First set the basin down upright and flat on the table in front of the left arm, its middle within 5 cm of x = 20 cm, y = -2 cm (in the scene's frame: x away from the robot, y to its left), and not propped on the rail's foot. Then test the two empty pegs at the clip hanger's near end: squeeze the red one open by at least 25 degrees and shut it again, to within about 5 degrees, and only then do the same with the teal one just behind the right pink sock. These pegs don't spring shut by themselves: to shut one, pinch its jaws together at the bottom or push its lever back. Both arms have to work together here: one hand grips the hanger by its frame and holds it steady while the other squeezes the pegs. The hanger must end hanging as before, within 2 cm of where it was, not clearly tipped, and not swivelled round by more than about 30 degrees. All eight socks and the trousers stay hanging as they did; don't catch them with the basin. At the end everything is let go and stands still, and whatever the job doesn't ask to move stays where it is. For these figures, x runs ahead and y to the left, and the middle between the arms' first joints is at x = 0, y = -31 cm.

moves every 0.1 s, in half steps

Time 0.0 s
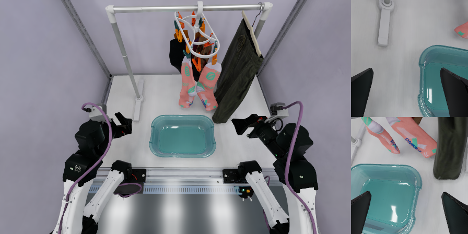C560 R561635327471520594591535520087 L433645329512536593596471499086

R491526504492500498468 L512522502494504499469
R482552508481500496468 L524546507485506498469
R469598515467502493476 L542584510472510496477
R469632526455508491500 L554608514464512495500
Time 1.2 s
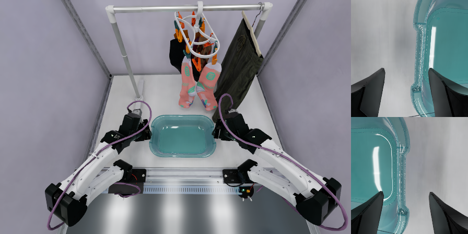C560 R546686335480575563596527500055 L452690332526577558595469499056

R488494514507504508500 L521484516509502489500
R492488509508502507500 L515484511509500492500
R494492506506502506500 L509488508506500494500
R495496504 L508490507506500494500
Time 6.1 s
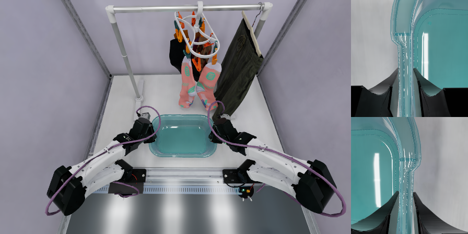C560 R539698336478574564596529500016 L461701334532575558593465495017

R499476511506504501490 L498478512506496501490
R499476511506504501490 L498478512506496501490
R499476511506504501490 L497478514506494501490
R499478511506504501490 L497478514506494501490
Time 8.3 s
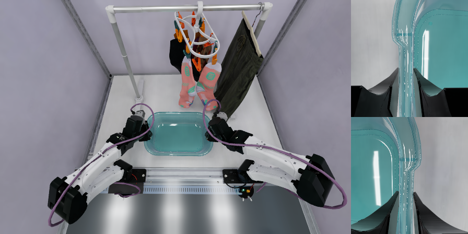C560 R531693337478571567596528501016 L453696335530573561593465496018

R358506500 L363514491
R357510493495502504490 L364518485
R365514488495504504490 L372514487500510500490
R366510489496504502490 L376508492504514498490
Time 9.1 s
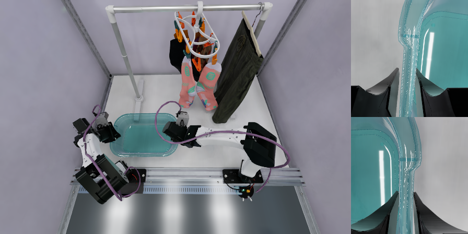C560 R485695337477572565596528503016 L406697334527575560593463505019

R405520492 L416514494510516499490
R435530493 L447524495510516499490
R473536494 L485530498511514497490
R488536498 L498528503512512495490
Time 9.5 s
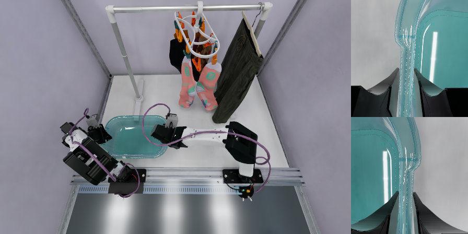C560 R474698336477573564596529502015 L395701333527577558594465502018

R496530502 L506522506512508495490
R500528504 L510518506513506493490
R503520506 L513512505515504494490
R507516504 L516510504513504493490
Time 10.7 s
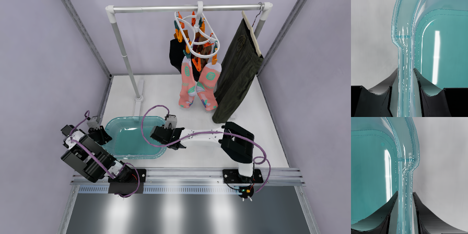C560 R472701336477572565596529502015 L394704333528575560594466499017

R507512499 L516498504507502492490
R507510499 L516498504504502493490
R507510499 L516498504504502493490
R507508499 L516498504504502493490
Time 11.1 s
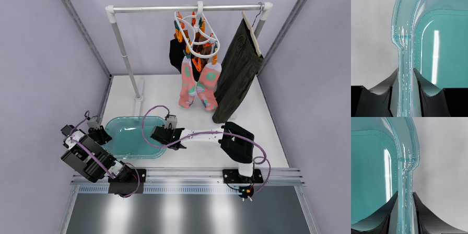C560 R472701337477572566596529502015 L394704333528575560594466498017

R507508499 L517498503504502493490
R507508499 L515498502504502493490
R507508499 L515500502504500493490
R507508499 L517500503504500493490
R507506499 L515500502502500492490
R507506499 L515498502502500492490
R505506498 L515500502502500492490
R505506498 L515500502502500492490
R505506498 L515500502502500492490
R505506498 L515500502502500492490
R505506498 L515500502502500492490
R505506498 L515500502502500492490
R505506498 L515498502502500492490
R505506498 L515500502502500492490
R505506498 L515500502502500492490
R505506498 L515500502502500492490
R505506498 L515498502502500492490
R505506498499502497529 L515500502502500492529
R505506498499502497529 L515500502502500492529
R505506496499498497526 L515500502502500492525
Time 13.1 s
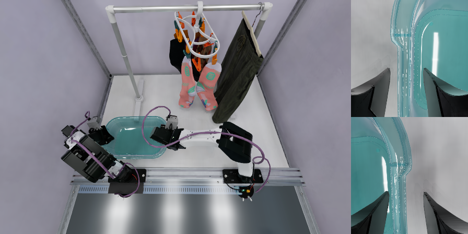C560 R474703338481571568596529497042 L395705333528574561594466499043

R500496488497492498500 L512494502502502492500
R496492486494490499500 L511492504503504495500
R496492486494490499500 L510492503
R496494486496490500500 L507494499
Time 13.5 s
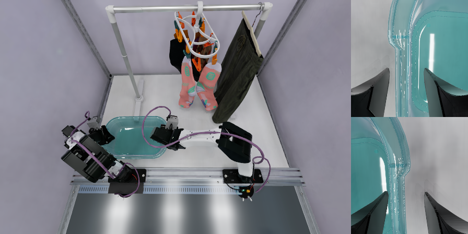C560 R474703338481571568596529497043 L395705333529573562593464498044

R503474483496490500500 L498466495500502504500
R511456481496492500500 L488438489499502513500
R522422481497494501500 L490384490507504525500
R527388481502496504500 L493346489511506534500
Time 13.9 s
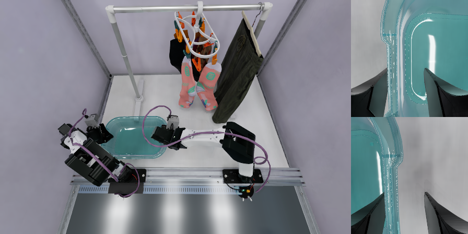C560 R477700336481573565597526499043 L395695333527572564595468496044

R534370489513498505500 L531336497519512527500
R536364497521498503500 L571346504523516516500
R541368512534498501500 L604364515529522502500
R549372528542500499500 L621370525532524493500
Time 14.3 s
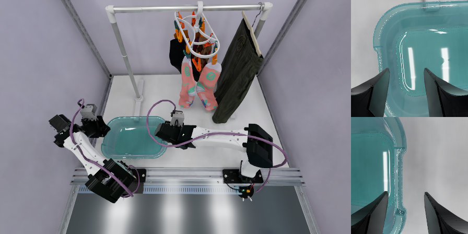C560 R482682334478568570596528503043 L404671335524565572597481485044

R553372539550502496500 L621364534535522487500
R559376545556504495500 L618360539537518487500
R560380548559504494500 L616360547533516478500
R557378550562504496500 L611360556528512470500
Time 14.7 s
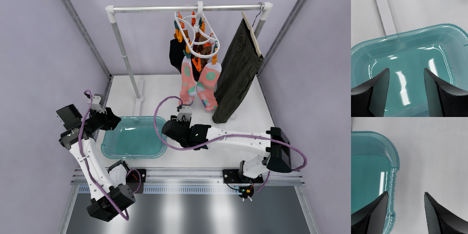C560 R491667337479553582597523510043 L424652339540550577592479467044

R551372552562506496500 L606358569521510459500
R546364553564508497500 L603358579514506451500
R540360555563512494512 L600364587506502444526
R538362554560514491512 L600364591502500439526
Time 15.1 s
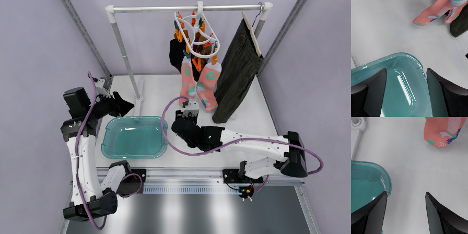C560 R498652342480530593598515516050 L444634347560536572579458455060

R537364553556520486509 L602358592504500436519
R536366550553522484500 L604350593507500435500
R536368546550526480500 L606346592510500434500
R536368546549528479500 L609336592513500432500
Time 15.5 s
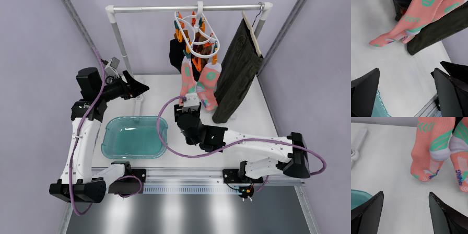C560 R500637346487509599599499513055 L462621359574521564559434453070

R537370544548530481500 L608342602508492429500
R535374543546530480500 L607350611502486423500
R531382543545528477500 L597370621493474423500
R532386541543528476500 L585384626486464423500
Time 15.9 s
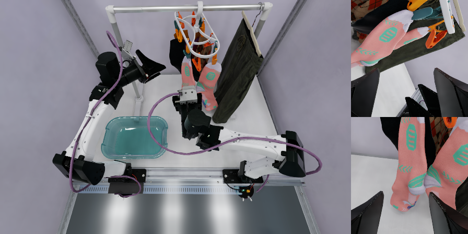C560 R503623352498489599599484501055 L481610372578503563536415461070

R534382542543526476500 L568398631481456425500
R535374543544526479500 L560404630478452425500
R532380546537518487500 L542414616483454433500
R525390549532510495500 L529422599485456441500
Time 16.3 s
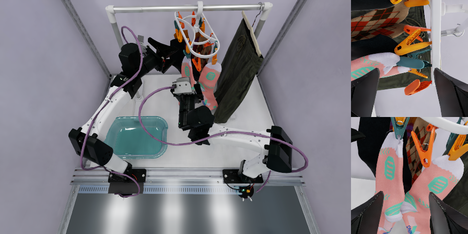C560 R507613359508475597595471485055 L495606389568497574516403481070

R515420534523504499500 L506430566495464456500
R502444522517498503500 L489432540505472471500
R490464510514496503500 L482436520512478479500
R489472507511494504500 L483438513515482486500
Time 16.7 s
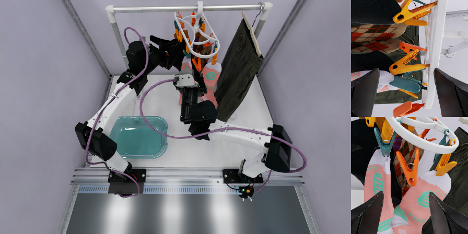C560 R510608362510471595594470481055 L496605394561496580507401490070

R487472507511494504500 L485440510517486487500
R488472505510494506500 L486442508518486489500
R491474504510494506500 L489448507517488491500
R496482502507496504500 L493464505513492493500
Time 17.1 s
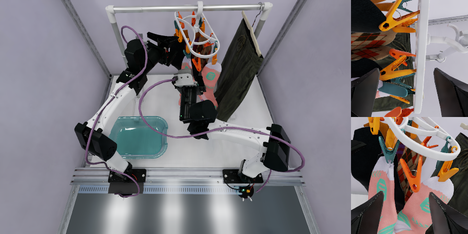C560 R508605362508468594594472482055 L495599395556489582504401485070

R499490502 L496480502506496497500
R502496501 L499494502
hold
L502506501
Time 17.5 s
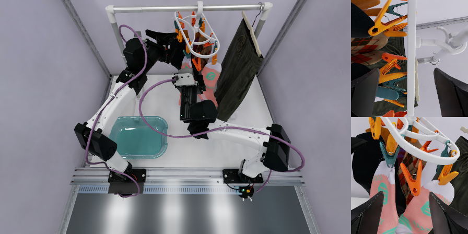C560 R508604362507466594595473483055 L494596395554486583502402482070

L502510501
L503510499
L502510501
L503510499
L502510501
L502510501
L502510501
R502502504 L515504506499500502500
R505504507 L528502511
R507504513500500500500 L546494519502498501500
R508504518 L555486524503498502500
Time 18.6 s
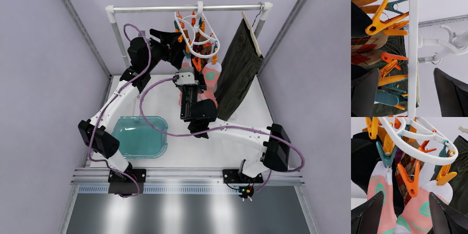C560 R509604364509466594594473481055 L500596397556486582502402482070

R505506519502498501500 L544484532503496502500
R503504520 L530486536503494502500
R499504518503494502500 L514492536502494504500
R497506514503494502500 L511496529502494504500
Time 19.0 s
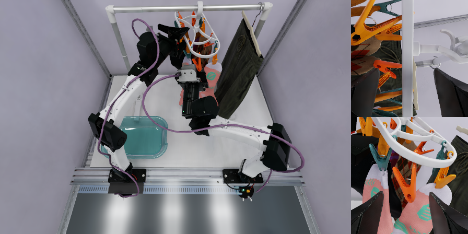C560 R511604367510465593594474480055 L506595402556485581501402481070

R494506510502494501500 L503498520502494505500
R491508504502494501500 L499498511502496505500
R489508503500494500500 L494498503502496505500
R490508501500494500500 L495494502502496504500
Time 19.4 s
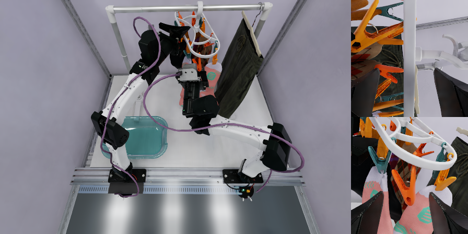C560 R511604367510465593595474480055 L507595404556486582502402482070

R490510501 L496496500
R493510501 L496496500502496504500
R495510502 L495496502503496502460
R497508501 L496494500503498502460
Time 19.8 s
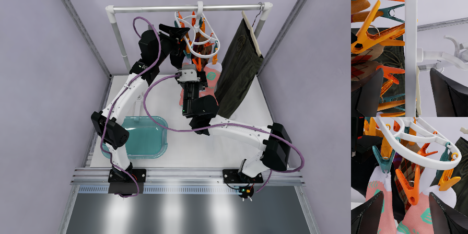C560 R510605368508464593595475482055 L506595404555486582503402481046

R500506500 L497494498502498501460
L497494498503500499468
L499494497501500498473
R503498499 L498502499500500500488
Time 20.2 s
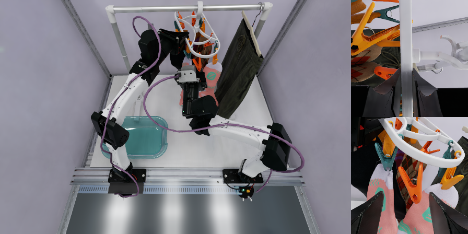C560 R510606368507465593595474483055 L506594404555485582504402480012

R503496499 L501502498498502499489
R503496499 L501502498498500499489
R503496499 L501502498498500499489
R503496499 L502502497
R503496499
R503496499
R503496499
R503496499
R503496499
R503496499
R503496499
R503496499
R503496499
R503496499
R503496499
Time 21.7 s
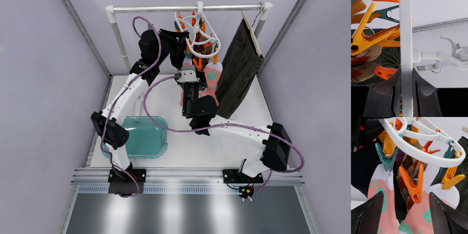C560 R510606368507465593595474483055 L507594404554485583503402480012

R503496499
hold
R501496498
R502494504
R506492510501500498500
R507488520
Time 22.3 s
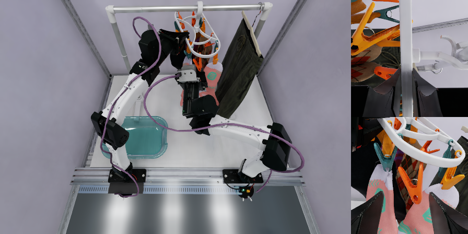C560 R511606369508465593595473482055 L507594404554485583503402480012

R507484529499498497500
R503478531
R500476532500492500500
R496480528500492500500
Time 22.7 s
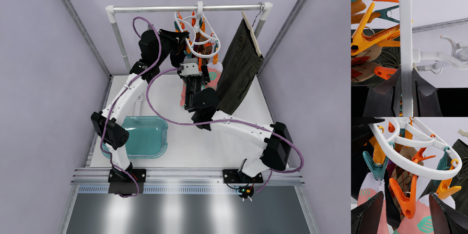C560 R513603374509466593594472481055 L507594404554485583503402480012

R493484524500492500500
R490488513502492501500
R490492506502494501500
R489496503502494501500
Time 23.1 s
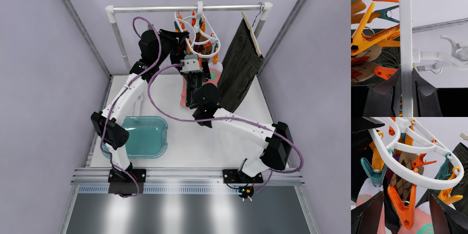C560 R513602376507466594594471482055 L507594404554485583503402480012

R490496501
R490496501
R493496501
R495496502
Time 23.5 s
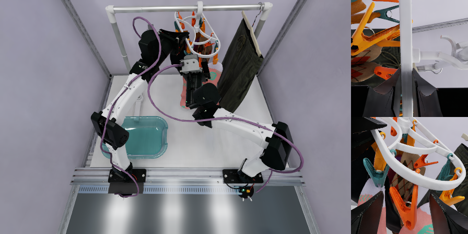C560 R513602376506465594594471483055 L506594404554485583503402480012

R496496500
hold
hold
hold
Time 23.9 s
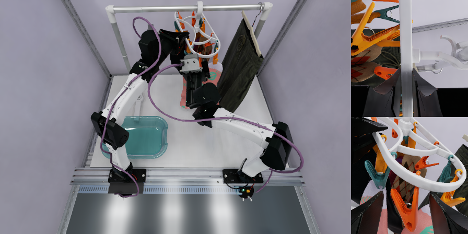C560 R512601376506465594595472484055 L506594404554485583503402480012

hold
hold
R504496498500500500485
R510492494500500500485
R510492494500500500464
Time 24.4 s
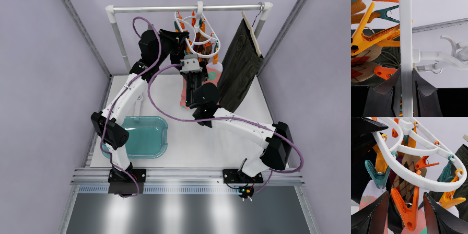C560 R512602376505465594595472484038 L506594404554485583503402480012

R510492494500500500475
R510492494501500503482
R500498496
hold
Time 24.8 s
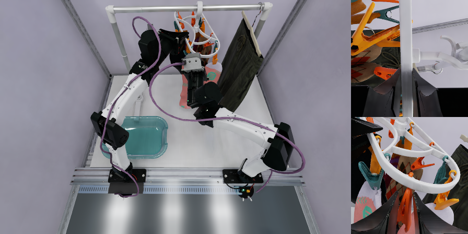C560 R514601375506465594595472483017 L506594404554485583504402480012

hold
hold
hold
hold
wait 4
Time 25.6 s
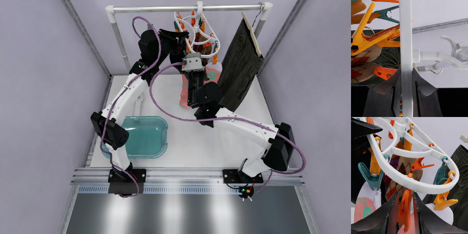C560 R514600375506465593595473484017 L506594404554485583504402480012

R500502500498502499517
R500502500498502499517
R500502500498502499513
hold
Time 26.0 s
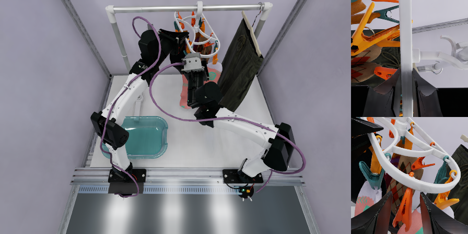C560 R514601375506466594595472484033 L506594404554485583503402480012

hold
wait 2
R501506498496500495511
R499510497493500492511
R498522496484498484508
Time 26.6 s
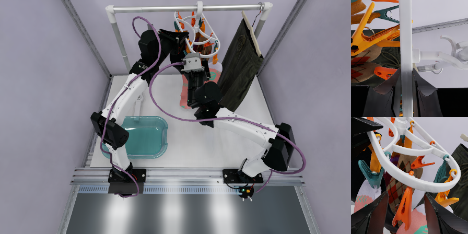C560 R514601375506467594594471484043 L506594404554485583503402480012

R497530494477498476500
R499538490471498470500
R499542490468498468500
R500542491466498467500
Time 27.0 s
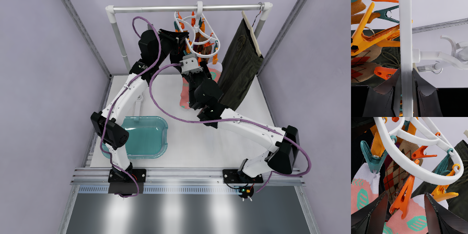C560 R514605374502477597589457488043 L506594404554485583503402480012

R503542490466498467500
R503540490470498472500
R503538490473498475500
R499528493482500483500
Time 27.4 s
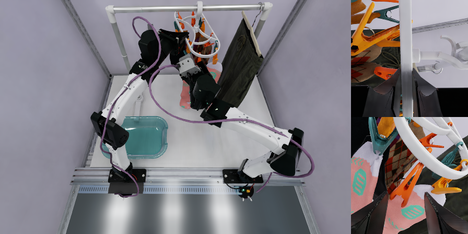C560 R515610373499490599582444495043 L506594404554485583503402480012

R498518495487500490500
R498510495493500496500
R499504497
hold
